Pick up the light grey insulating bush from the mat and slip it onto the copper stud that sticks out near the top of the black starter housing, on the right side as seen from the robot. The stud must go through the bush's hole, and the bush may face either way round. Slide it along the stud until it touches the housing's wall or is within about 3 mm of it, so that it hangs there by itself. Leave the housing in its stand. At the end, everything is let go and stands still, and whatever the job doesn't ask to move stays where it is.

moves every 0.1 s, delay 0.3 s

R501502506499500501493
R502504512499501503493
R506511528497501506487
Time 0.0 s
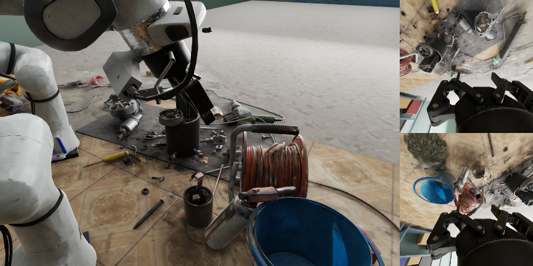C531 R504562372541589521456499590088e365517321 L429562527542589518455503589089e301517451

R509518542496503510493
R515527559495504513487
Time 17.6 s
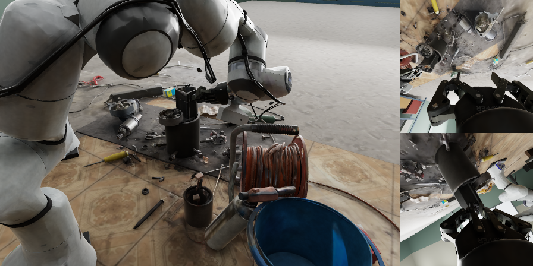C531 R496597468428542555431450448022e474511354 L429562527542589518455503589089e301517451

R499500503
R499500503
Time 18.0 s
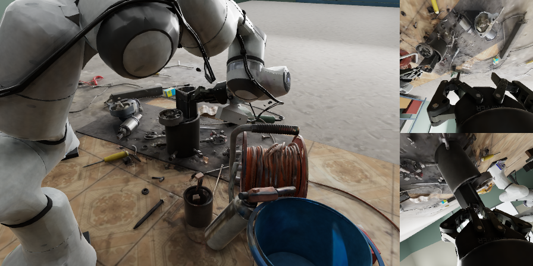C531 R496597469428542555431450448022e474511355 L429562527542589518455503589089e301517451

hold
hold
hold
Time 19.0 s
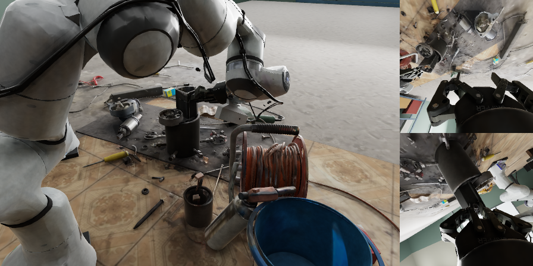C531 R496597470428542556430450449022e474511355 L429562527542589518455503589089e301517451

R502500498500500500504
R503500496500500500506
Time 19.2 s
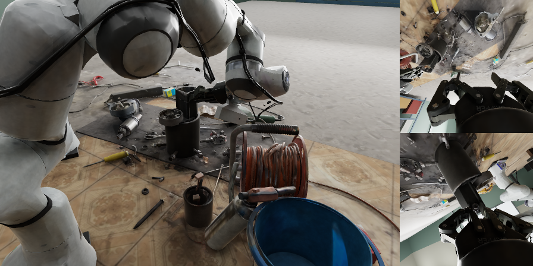C531 R495597470429542556430450449030e474511355 L429562527542589518455503589089e301517451

R505499493500500500508
R507498491
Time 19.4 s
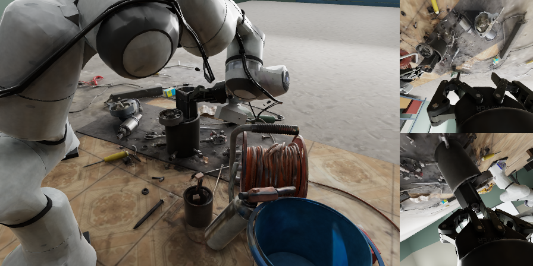C531 R495597470428542556430450449031e474511355 L429562527542589518455503589089e301517451

R508494488
R509490486
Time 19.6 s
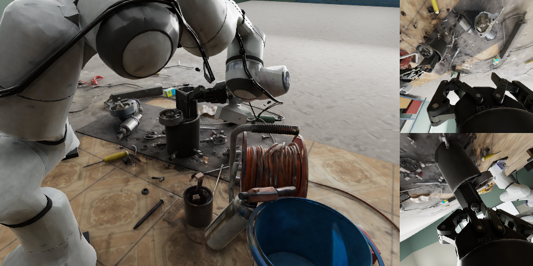C531 R496597470429542556430450449036e474511354 L429562527542589518455503589089e301517451

R510483485
R511477486
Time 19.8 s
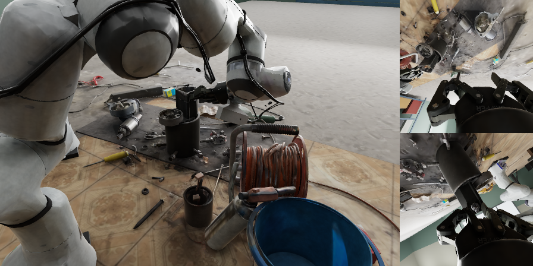C531 R497597469429542557430450449039e474511354 L429562527542589518455503589089e301517451

R510475489
R508475491
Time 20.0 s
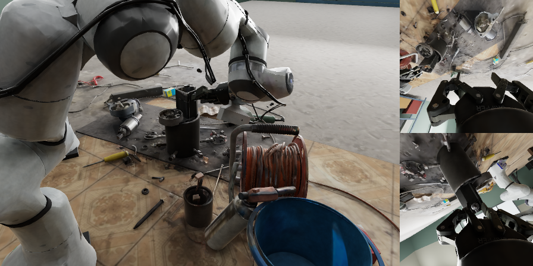C531 R498597468429542557430450450039e474511353 L429562527542589518455503589089e301517451

R505479493
R503482495
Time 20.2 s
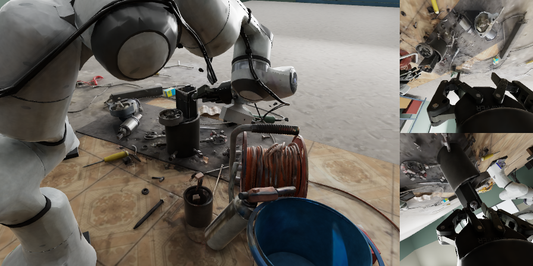C531 R500594466429541558430450449039e474511352 L429562527542589518455503589089e301517451

R501486495
R501489495
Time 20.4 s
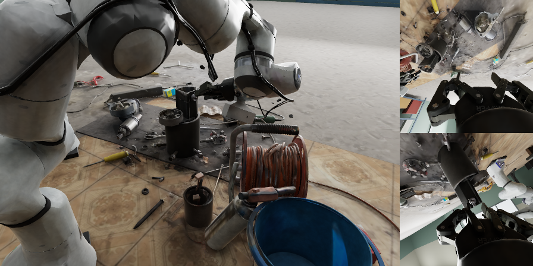C531 R501591465429541558430450449039e473510352 L429562527542589518455503589089e301517451

R500492495
R500493495
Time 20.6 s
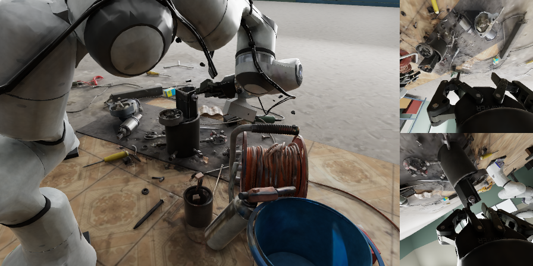C531 R502590465429541557430450449039e472509352 L429562527542589518455503589089e301517451

R500493495
R500493495
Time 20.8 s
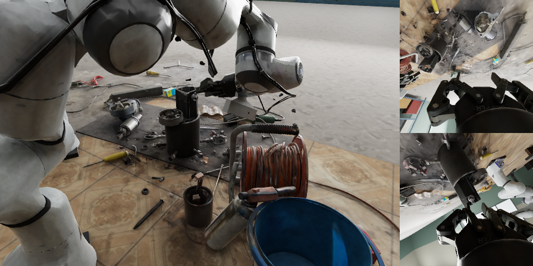C531 R502589465429542557430450449039e472509352 L429562527542589518455503589089e301517451

R501494496
R502497497
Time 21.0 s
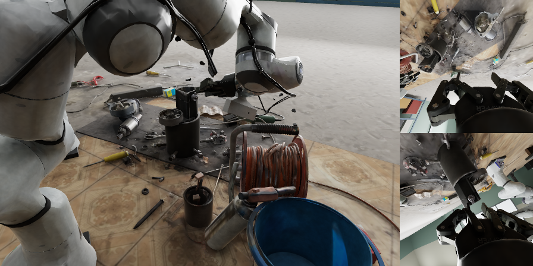C531 R502589465429542557430450449039e472509352 L429562527542589518455503589089e301517451

R501499497
R501502498
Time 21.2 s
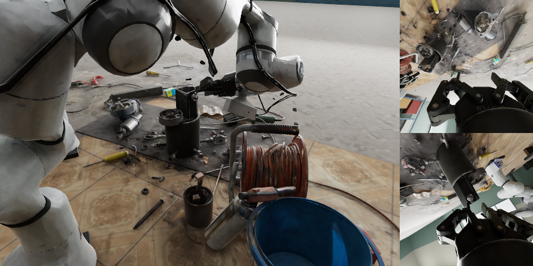C531 R502588465429541557430450449039e472509352 L429562527542589518455503589089e301517451

R500503498
R500503499
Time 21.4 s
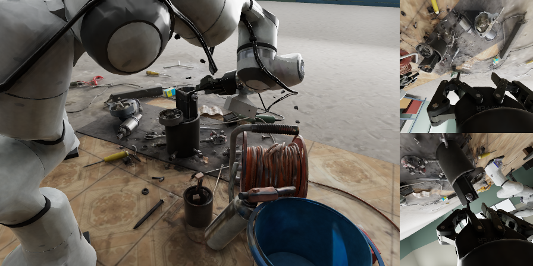C531 R502587465429541556430450448039e471509352 L429562527542589518455503589089e301517451

R500503500
R499503500
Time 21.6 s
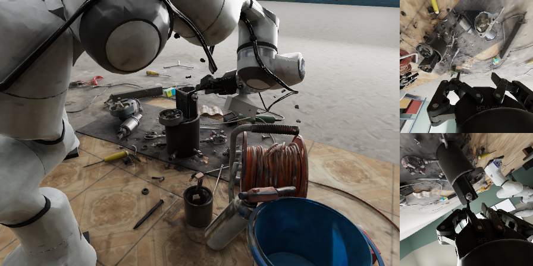C531 R502586464429541556430450449039e471509352 L429562527542589518455503589089e301517451

R499503500
R499502500
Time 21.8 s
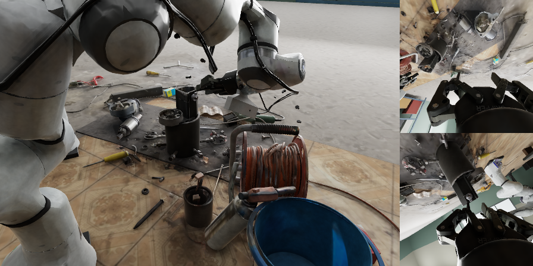C531 R502587464429541556430450449039e471509352 L429562527542589518455503589089e301517451

hold
hold
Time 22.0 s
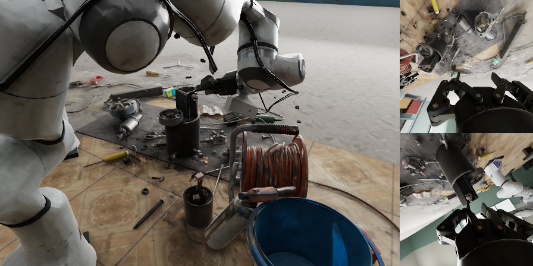C531 R502587464429541556430450449039e471509352 L429562527542589518455503589089e301517451

hold
hold
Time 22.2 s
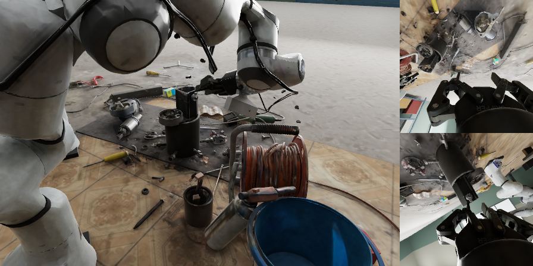C531 R502587464428542556431450449039e471509352 L429562527542589518455503589089e301517451

hold
hold
hold
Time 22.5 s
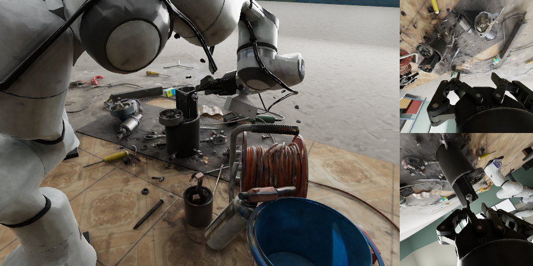C531 R502587464428542556431450449039e471509352 L429562527542589518455503589089e301517451

hold
hold
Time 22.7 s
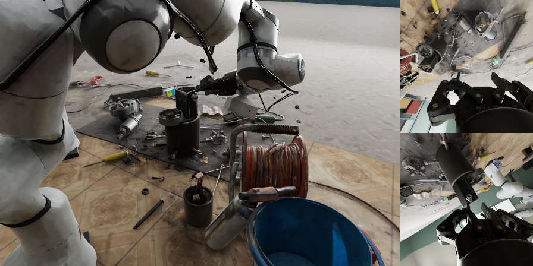C531 R502587464428542556431450449039e471509352 L429562527542589518455503589089e301517451

hold
hold
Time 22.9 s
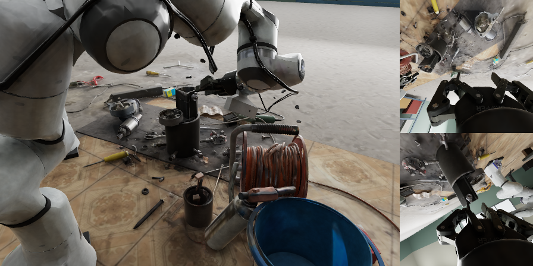C531 R502587464428542556431450449039e471509352 L429562527542589518455503589089e301517451

hold
hold
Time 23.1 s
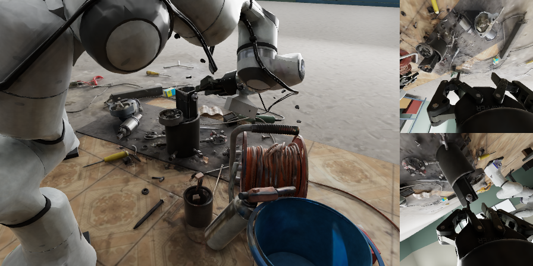C531 R502587464428542556431450449039e471509352 L429562527542589518455503589089e301517451

hold
hold
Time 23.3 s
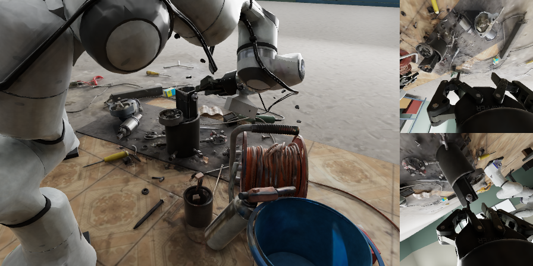C531 R502587464428542556431450449039e471509352 L429562527542589518455503589089e301517451

hold
hold
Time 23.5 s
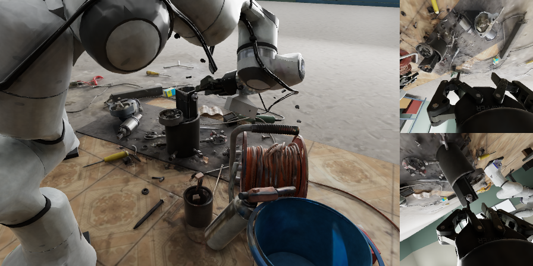C531 R502587464428542556430450449039e471509352 L429562527542589518455503589089e301517451

done
